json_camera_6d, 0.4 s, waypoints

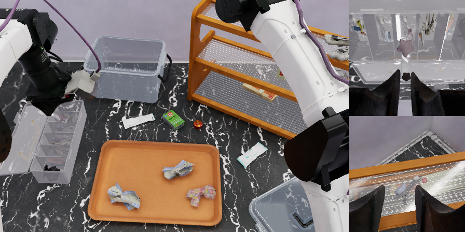R 208 -230 717, 63 -36 68, 74 53 -41, 37. L -307 -13 813, 14 65 74, -3 75 -66, 11. Camera 734, 0 -65 -76
{"right": {"position": [0.208, -0.230, 0.717], "rotation": [0.211, -0.770, -0.602, 0.744, 0.526, -0.412], "gripper": 0.037}, "left": {"position": [-0.307, -0.013, 0.813], "rotation": [0.990, -0.070, -0.120, -0.026, 0.754, -0.657], "gripper": 0.011}}

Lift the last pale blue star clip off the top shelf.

{"right": {"position": [0.212, -0.212, 0.746], "rotation": [0.198, -0.810, -0.552, 0.746, 0.490, -0.451], "gripper": 0.036}, "left": {"position": [-0.307, -0.013, 0.813], "rotation": [0.990, -0.070, -0.120, -0.026, 0.754, -0.657], "gripper": 0.008}}
